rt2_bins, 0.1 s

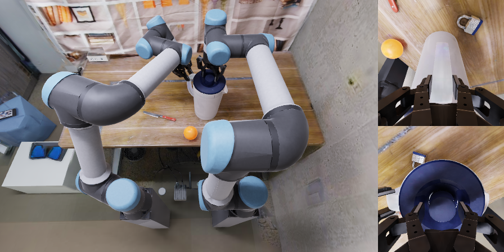R 516 -113 301, 1 0 -100, -50 -86 0, 54. L 571 -14 251, -27 -49 -83, 87 -49 0, 31. Camera -156 -15 1011, 49 1 -87, -2 -100 -2

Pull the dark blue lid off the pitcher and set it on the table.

0 128 128 127 128 128 128 93 128 128 128 128 128 128 255
